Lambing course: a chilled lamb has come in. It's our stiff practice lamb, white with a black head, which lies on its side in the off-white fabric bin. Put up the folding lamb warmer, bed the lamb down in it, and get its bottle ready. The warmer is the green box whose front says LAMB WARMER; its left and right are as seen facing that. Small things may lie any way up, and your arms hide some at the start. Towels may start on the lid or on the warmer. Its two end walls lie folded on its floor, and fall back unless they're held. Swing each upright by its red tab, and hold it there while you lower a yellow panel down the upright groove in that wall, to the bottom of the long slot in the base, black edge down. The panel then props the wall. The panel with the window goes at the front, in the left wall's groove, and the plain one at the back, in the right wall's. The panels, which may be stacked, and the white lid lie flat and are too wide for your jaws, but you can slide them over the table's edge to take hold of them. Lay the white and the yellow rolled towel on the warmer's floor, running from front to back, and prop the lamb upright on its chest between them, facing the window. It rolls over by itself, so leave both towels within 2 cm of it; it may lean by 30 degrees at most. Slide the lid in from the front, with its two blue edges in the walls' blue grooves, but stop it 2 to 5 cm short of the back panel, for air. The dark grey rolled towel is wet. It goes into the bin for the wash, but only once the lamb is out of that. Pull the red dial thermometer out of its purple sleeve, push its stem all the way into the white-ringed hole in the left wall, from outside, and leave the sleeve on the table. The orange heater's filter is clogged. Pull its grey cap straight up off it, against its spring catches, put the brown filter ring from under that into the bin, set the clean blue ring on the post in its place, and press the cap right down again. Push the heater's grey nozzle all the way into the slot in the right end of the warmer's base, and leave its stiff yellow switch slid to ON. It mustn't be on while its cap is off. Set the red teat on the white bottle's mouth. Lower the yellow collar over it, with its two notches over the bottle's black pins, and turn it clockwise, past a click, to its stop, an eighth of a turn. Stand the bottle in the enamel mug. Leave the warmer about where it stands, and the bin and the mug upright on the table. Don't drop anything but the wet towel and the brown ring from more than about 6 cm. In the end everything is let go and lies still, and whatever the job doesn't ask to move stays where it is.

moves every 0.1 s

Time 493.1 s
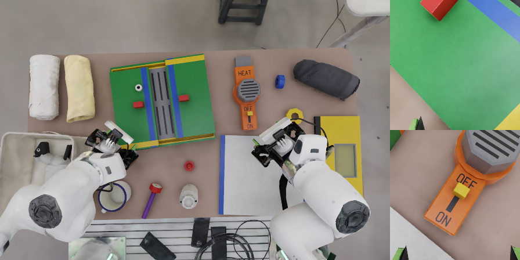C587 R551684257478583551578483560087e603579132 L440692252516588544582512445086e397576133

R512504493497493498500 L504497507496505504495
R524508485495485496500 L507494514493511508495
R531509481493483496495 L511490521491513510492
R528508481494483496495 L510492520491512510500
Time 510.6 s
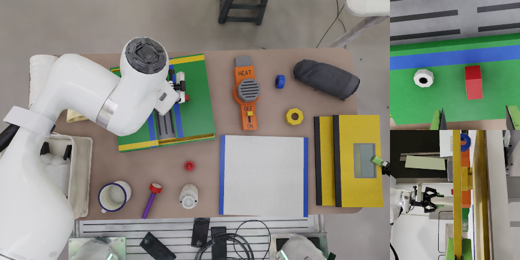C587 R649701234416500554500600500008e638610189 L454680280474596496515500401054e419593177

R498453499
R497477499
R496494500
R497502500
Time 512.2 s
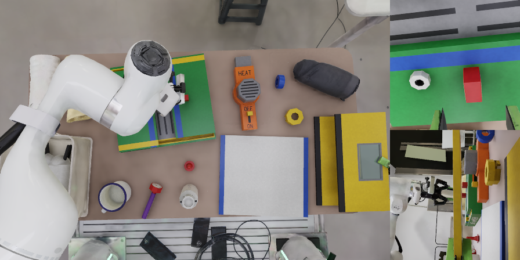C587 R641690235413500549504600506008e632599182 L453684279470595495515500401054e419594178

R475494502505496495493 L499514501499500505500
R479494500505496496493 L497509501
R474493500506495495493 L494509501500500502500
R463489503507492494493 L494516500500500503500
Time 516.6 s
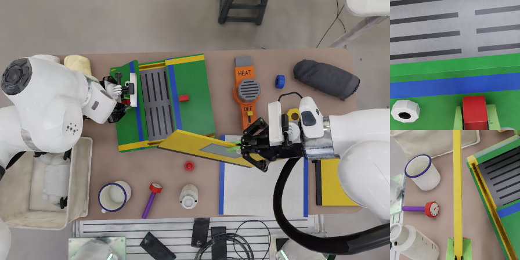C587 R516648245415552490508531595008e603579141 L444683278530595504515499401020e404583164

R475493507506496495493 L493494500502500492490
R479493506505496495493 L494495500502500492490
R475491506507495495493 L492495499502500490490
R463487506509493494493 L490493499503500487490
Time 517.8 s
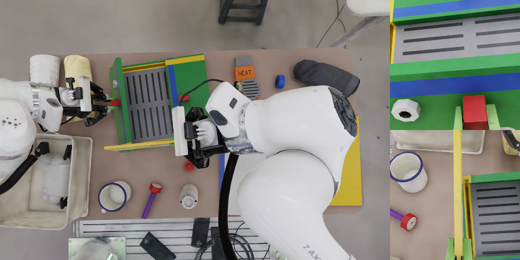C587 R483638248430571489488503599008e592581153 L436678277567574510515500401020e398581161

R474492507505496496493 L492498499501500492490
R491496506503498498493 L490498499502500489490
R499498503 L486497498503500483490
R500499502 L484498498503500481490
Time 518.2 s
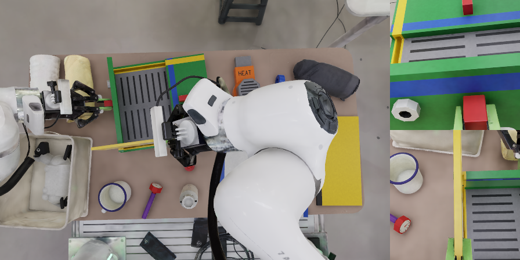C587 R478636249433573490486501599008e589582156 L432676276580559512515500401020e395582163

L487499498502500485490
R499499502 L490500499502500489490
R499499502 L494501499501500494490
L495501499501500495490
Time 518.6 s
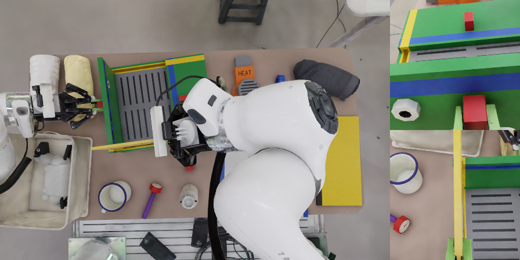C587 R478636249433573490486500599008e589582156 L429676276588546513515500401020e392584167

L494502499501500494490
L492502499502500491490
L492502499502500490490
L495502499501500494490
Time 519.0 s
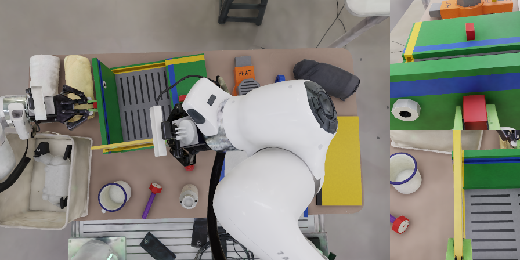C587 R478636250433573490485500599008e589582157 L426676276593535514515500401020e391585170

L498501500
L498502500
L498502500
L498502500
L498502500
L498502500
L498502500
L498502500
L498502500
L498502500
L498502500
L498502500
L498502500
R499501499 L498502500
R497502499 L498502500
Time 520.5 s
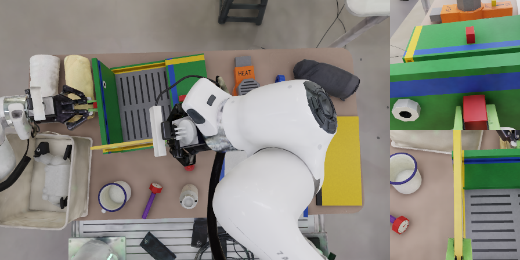C587 R478636249433573490485500599008e589582157 L426676276593533514515500401019e390586170

R496502499 L498502500
R497502499 L498502500
R498503499 L498502500
R499505499 L498502500
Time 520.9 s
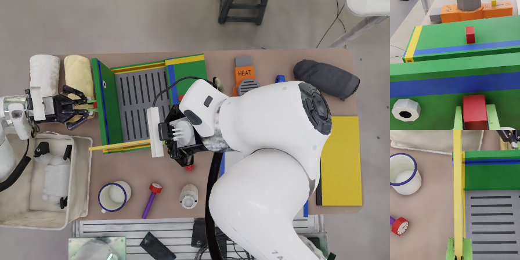C587 R477637249433573490485500599008e588582157 L426676276593533514515500401019e390586170

R500507499 L498502500
R500506499 L498502500
R500505499 L498502500
R500506499 L498502500
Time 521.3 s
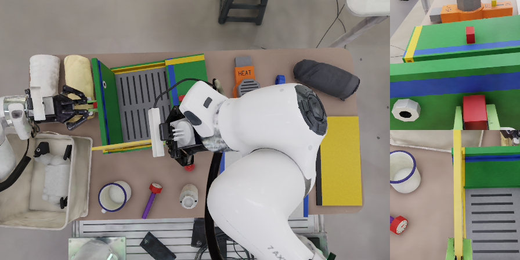C587 R477640249433574490485500599008e588583157 L426676276593533514515500401019e390586170

R499506499 L498502500
R499506499 L498502500
R499503499 L498502500
L498502500
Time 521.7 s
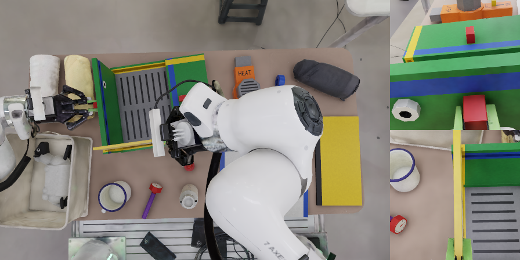C587 R477642249433574490485500599008e588583157 L426676276593533514515500401019e390586170

L498502500
L498502500
L498502500
L498502500
L498502500
L498502500
L498502500
L498502500
L498502500
L498502500
L498502500
R497509500500500497493 L498502500
R493519500500500493493 L498502500
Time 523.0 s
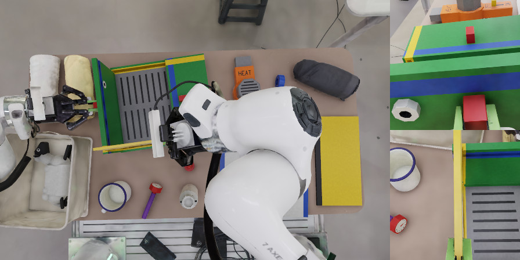C587 R476644249435575490485500599008e587583158 L426676276593534514515500401019e390586170

R491526500500500492493 L498502500
R491524501500501494493 L498502500
R496522501501501496493 L498502500
R496523500501500496493 L498502500
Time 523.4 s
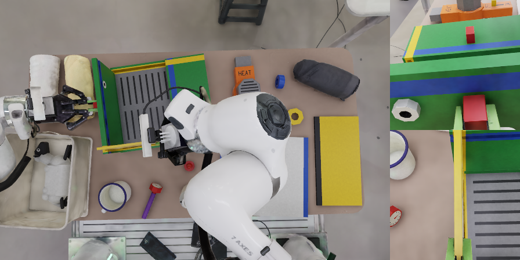C587 R474654248441580491486501599008e584584161 L426676276593534514515500401019e390586170

R495524500501500496493 L498502500
R495524501500500496493 L498502500
R496523501500500496493 L498502500
R497522500500500497493 L498502500
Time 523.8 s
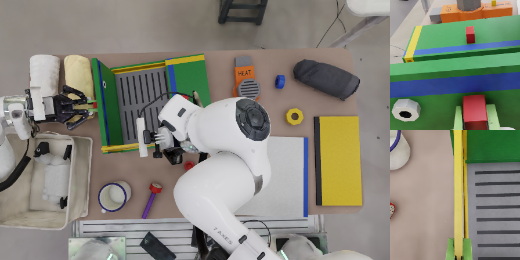C587 R472664248445583491485501599008e581586163 L426676276593534514515500401019e390586170

R498518501 L498502500
R499515500 L498502500
R499511501 L498502500
R499509501 L498502500
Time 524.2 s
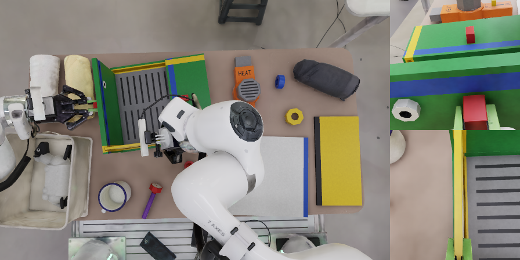C587 R472669248446583491486501599008e580587164 L426676276593534514515500401019e390586170

R499510501 L498502500
R500512500 L498502500
R501514500 L498502500
R501516500500500498493 L498502500
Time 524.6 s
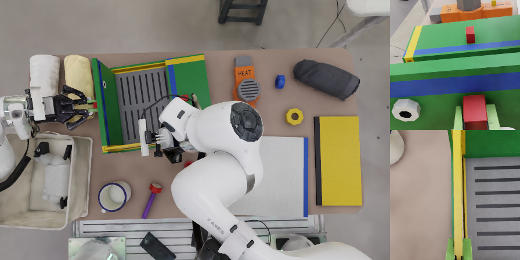C587 R471670248445583491486501599008e580587164 L426676276593534514515500401019e390586170

R501519500 L498502500
R501522500 L498502500
R501522500 L498502500
R501524500 L498502500
R501526499 L498502500
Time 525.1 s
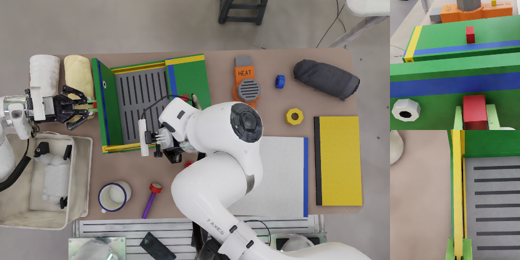C587 R471670248445583492486501599008e580587164 L426676276593534514515500401019e390586170

R501526499 L498502500
R501526499 L498502500
R501526499 L498502500
R501526499 L498502500
R501526499 L498502500
R501526499 L498502500
R501526499 L498502500
R501525499 L498502500
R501525499 L498502500
R501525499 L498502500
R501525499 L498502500
R501525499 L498502500
R501525499 L498502500
R501525499 L498502500
R501525499 L498502500
R501525499 L498502500
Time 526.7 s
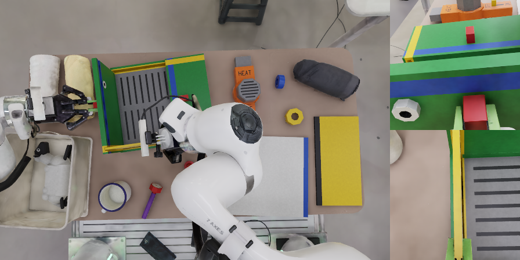C587 R471671248444583492486500599008e580587164 L426676276593534514515500401019e390586170

R501524499 L498502500
R501524499 L498502500
R501524499 L498502500
R501524499 L498502500
R501524500 L498502500
R501524500 L498502500
R501524499 L498502500
R501524499 L498502500
R501524499 L498502500
R501524500 L498502500
R502523500 L498502500
R502523499 L498502500
R500500500500500500493 L498502500
L498502500
R500496500 L498502500
R500496500 L498502500
R500496500 L498502500
L498502500
L498502500
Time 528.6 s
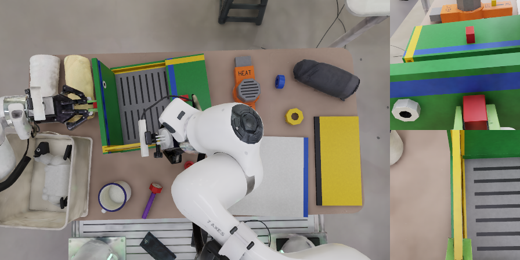C587 R471670248444583492486500599008e580587164 L426676276593534514515500401019e390586170

L498502500
L498502500
R500498500500500501493 L498502500
R501495500500500502493 L498502500
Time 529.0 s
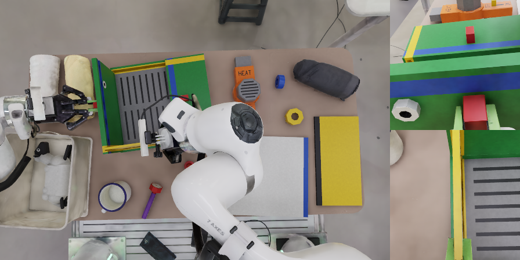C587 R471669248444582492486500599008e580587164 L426676276593534514515500401019e390586170

R500496499 L498502500
R500498499 L498502500
R499503498 L498502500
R499505499 L498502500
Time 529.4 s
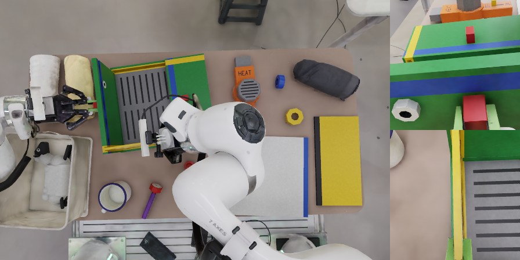C587 R471669248443582492486500599008e581586164 L426676276593534514515500401019e390586170

R499507500 L498502500
R499506500 L498502500
R499506500 L498502500
R499506499 L498502500
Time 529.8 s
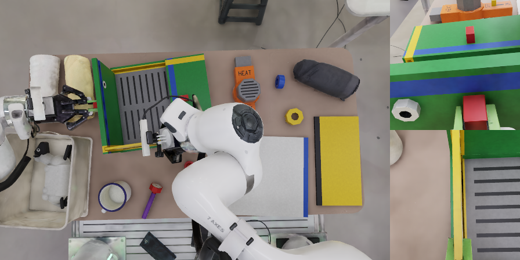C587 R471671248443582492486500599008e580587165 L426676276593534514515500401019e390586170

R499504499 L498502500
L498502500
L498502500
L498502500
L498502500
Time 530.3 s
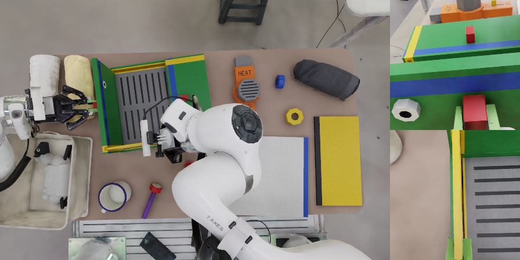C587 R471672248443582492486500599008e580587165 L426676276593534514515500401019e390586170

L498502500
L498502500
L498502500
L498502500
L498502500
L498502500
L498502500
L498502500
R499502500 L498502500
R500504500 L498502500
R500507500 L498502500
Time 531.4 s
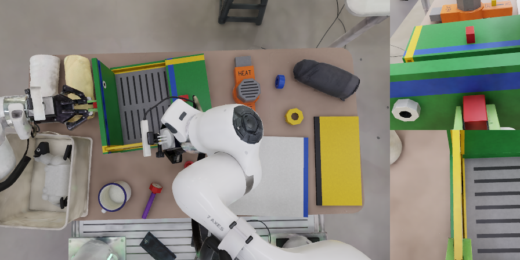C587 R471672248443582492486500599008e580587165 L426676276593534514515500401019e390586170

R500509500 L498502500
R500508500 L498502500
R500505500 L498502500
R500503500 L498502500
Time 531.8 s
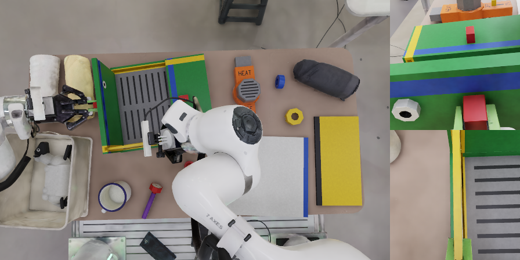C587 R471674248443582492486500599008e580587165 L426676276593534514515500401019e390586170

R500503500 L498502500
R500503500 L498502500
R500502500 L498502500
L498502500
L498502500
L498502500
L498502500
L498502500
L498502500
L498502500
L498502500
R500503500 L498502500
R500506500 L498502500
R500508500 L498502500
R501507501 L499502500
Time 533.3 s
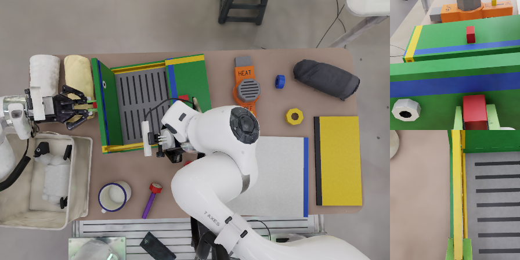C587 R471677248443582492486500599008e579588166 L426676276593534514515500401019e390586170

R501503501 L499502499
L499502499
L499502499
L499502499
L499502499
L499502499
L499502499
L499502499
L499502499
L499502499
L499502499
L499502499
L499502499
R501502500500500499538 L499502499500500500525
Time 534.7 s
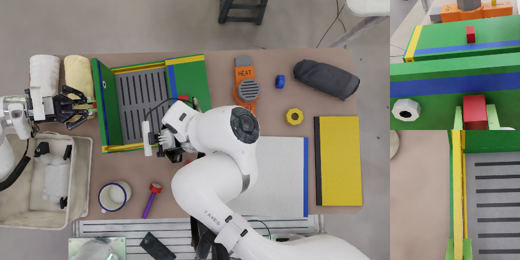C587 R471677248443582492486500599009e579588166 L426676276593534514515500401019e390586170

R501502500500500499538 L499502499500500500525
R501501501500500499536 L499502499500500500525
R503498503500500500526 L503498498500501500517
R503499501500500500518 L503498499500501500507
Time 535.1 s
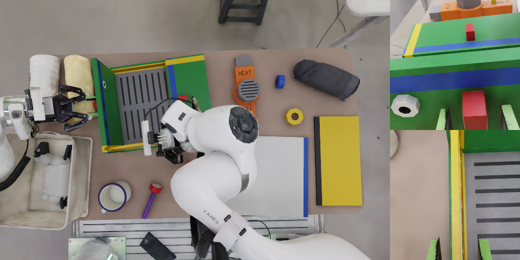C587 R471677248443582492486500599040e579588166 L426677276593534514515500401045e390586171

R502500499500500499509
hold
hold
hold
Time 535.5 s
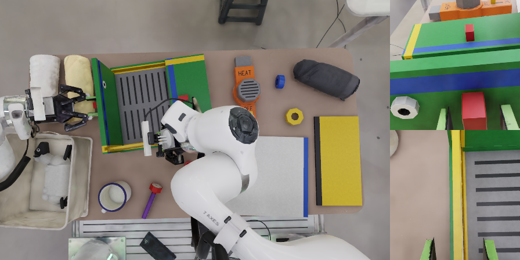C587 R471677248444582492486500599045e580587166 L426677275593534514514500401044e390586170

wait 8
R508487501 L487494498499498501500
R516475502 L474488495498497502500
R522466502 L466483491498496502500
R515479500 L481488492
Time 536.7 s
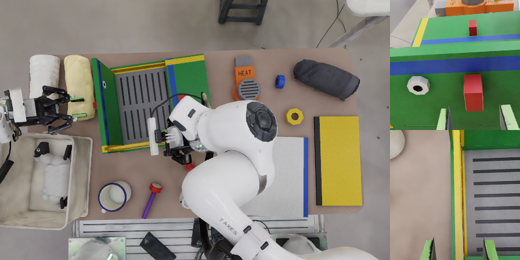C587 R477667249444582492486500599045e583585162 L416672274592536517519498402044e389584166

R517489502 L493494494497496503500
R525490505 L497493494494493506500
R534482507500500498500 L494487491494490508500
R522486502 L496490491497493504500
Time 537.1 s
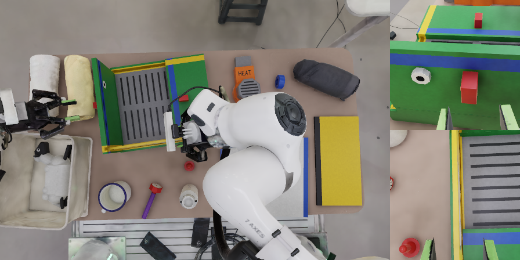C587 R487661251445583492487501599045e588583159 L413667271587544522528493404044e390580157

R519492502 L498496493496494504500
R525494506500501499500 L497497495494493505500
R537488508501502498500 L496489493494491507500
R524490503 L499490492497494504500
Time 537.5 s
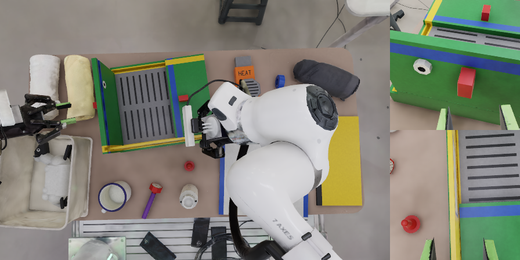C587 R498657254446584493488500599045e591582156 L411664269581551527538488408044e392578148

R521494501 L498496492496494504500
R527495505500500498500 L497497494494492505500
R538490507500501497500 L496490492494490507500
R524491502 L499491492497494505500
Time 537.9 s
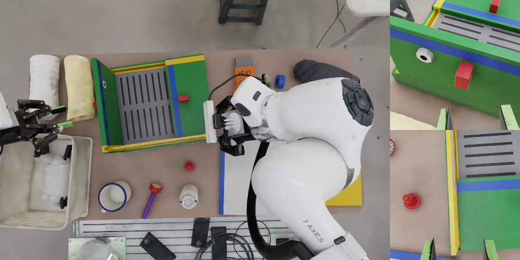C587 R509654256448585494489501599045e594581153 L410661266574559532549484414044e394577140

R521497500 L498497495496494505500
R528501501500500498500 L497499498494492505500
R539498502500501498500 L497494496494491507500
R525496500 L498495495497494504500
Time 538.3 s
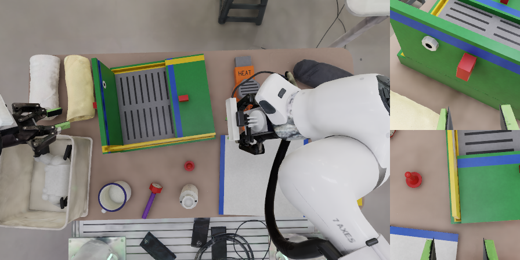C587 R521653257450586494490501600045e597580150 L409659265567566534559482421044e396576134

R522503498501500498500 L497499498496494505500
R528508497500501497500 L496502501494492505500
R538508496 L498498501494491507500
R525503496 L499497499497494504500
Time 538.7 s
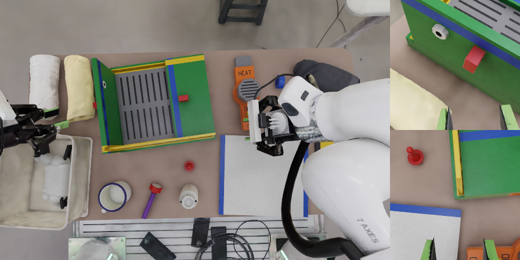C587 R532655256452587495492501600045e600579146 L408659265558573536568481429044e397576131

R521507495501500498506 L497502501496494505507
R524512494501501497506 L496504504495492506507
R534516492 L498503506494491507505
R523510494 L500501503496494504500
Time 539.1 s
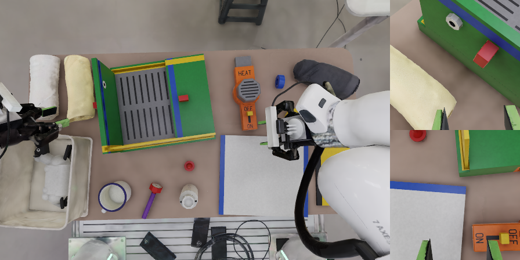C587 R543659253454589496493501600051e603579142 L407660266549580536576481438051e399576131

R520512493501500499500 L497504505496494504505
R522515492501501498500 L496506508495492505505
R531520489501501497500 L498507511494491507500
R520512493 L500504508496494505500
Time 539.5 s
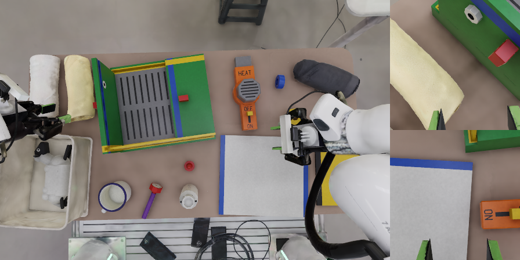C587 R553665250456590497494501600051e605579138 L406662269539585534583482448056e400576134

R517513493500501498506 L498505508496494505505
R522517492500501498506 L497507509495493505505
R531522488 L498509513494491507500
R519513492 L500505509496494504500
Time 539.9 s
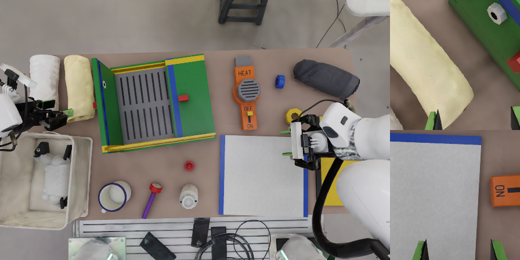C587 R562672247458590497495501600057e606579135 L405665273530590531589485458061e400577138

R518513492501501498500 L498505508496494504505
R522517491 L497506508495492505505
R530523488501501498500 L498508512494491507500
R520514492 L501505510496495505500
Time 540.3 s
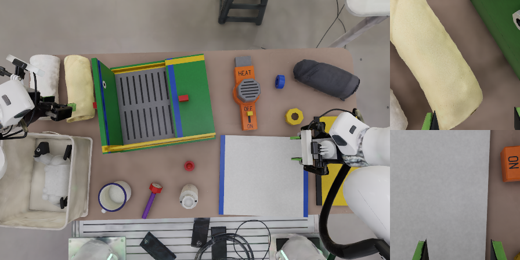C587 R571679243459591498496501600057e608579132 L404668277520594527594489469066e400577144

R517513493501501498506 L498504508496495504505
R521516491500501498506 L497505508495492505505
R530522488500501497505 L499508512494491507500
R520514493 L501506509496494504500
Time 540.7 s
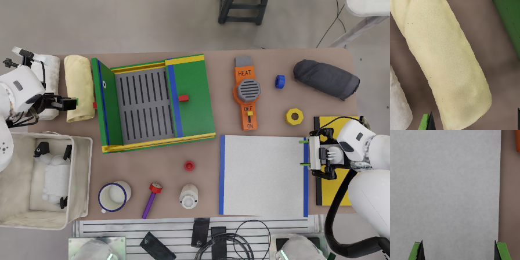C587 R580686239462592498497501600064e609579130 L403670280511597522598494479071e399578150

R518512493 L499505508496494504505
R522516491501501498500 L498505508495493505505
R531522488 L500507512493492507500
R519514492 L501505510496495504500
